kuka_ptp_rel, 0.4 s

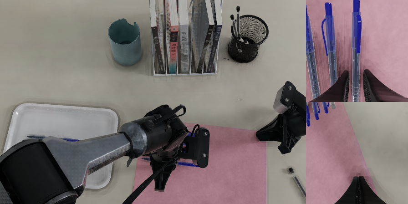R joints -18 119 -54 49 62 -110, 288 -241 15, -5 69 -72, 80 -40 -44, 0. L joints -55 119 -75 0 50 44, 224 -9 16, 0 1 -100, -99 13 0, 17. Camera 3 -4 853, 40 2 -92, 1 -100 -2

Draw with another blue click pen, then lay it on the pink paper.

L: PTP_REL {A1 3.05, A2 -6.66, A3 4.72, A4 -0.04, A5 3.55, A6 7.01}
L: GRIP(27.1)
